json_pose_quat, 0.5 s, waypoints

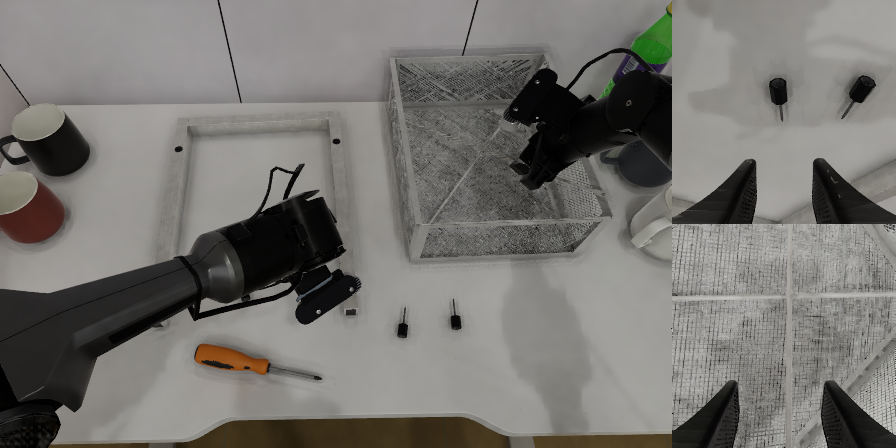R 460 -284 128, 47 14 -87, 71 -64 28, 41. L 330 77 91, 42 24 -88, -55 83 -4, 29. Camera 20 4 643, 54 -1 -84, -3 -100 0
{"right": {"position": [0.460, -0.284, 0.128], "rotation": [0.041, 0.871, 0.422, 0.250], "gripper": 0.041}, "left": {"position": [0.330, 0.077, 0.091], "rotation": [0.241, -0.284, 0.926, 0.054], "gripper": 0.029}}

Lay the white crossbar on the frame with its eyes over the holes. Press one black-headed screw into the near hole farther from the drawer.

{"right": {"position": [0.467, -0.282, 0.133], "rotation": [0.045, 0.867, 0.421, 0.262], "gripper": 0.040}, "left": {"position": [0.333, 0.071, 0.067], "rotation": [0.248, -0.257, 0.931, 0.067], "gripper": 0.028}}
